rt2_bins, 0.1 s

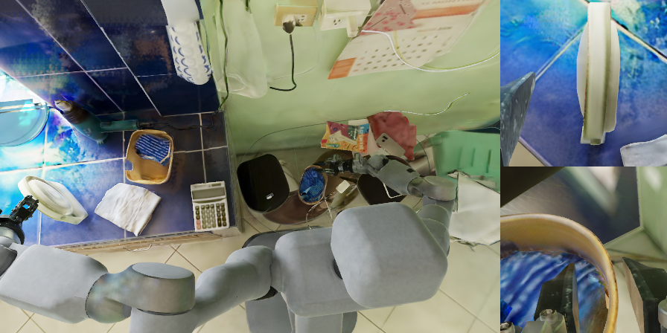R 410 -139 51, 20 83 -52, 94 -32 -14, 29. L 238 820 736, 51 42 -75, 64 -77 0, 75. Camera 63 222 1569, 25 -3 -97, -12 -99 0

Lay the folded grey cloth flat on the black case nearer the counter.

0 128 127 134 128 128 128 169 127 123 123 130 131 121 146
